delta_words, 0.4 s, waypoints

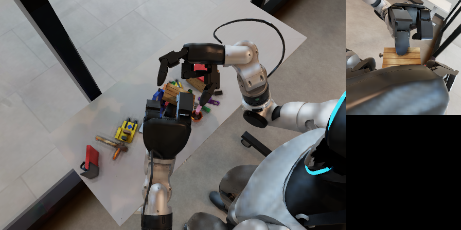R 16 417 244, -41 39 -82, -89 -35 28, 87, tips -24 33 130, -30 132 125, -51 43 53. L 8 420 223, 17 33 93, 42 -88 23, 10, tips 19 74 123, 13 86 122, 47 33 51. Camera 719, 0 91 41, 100 0 0

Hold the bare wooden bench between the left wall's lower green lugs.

R right 8 up 10 away 11 tipaway 1 cw 1 open 7i500500500 L right 0 tipaway 0 close 10t500500500i500500500
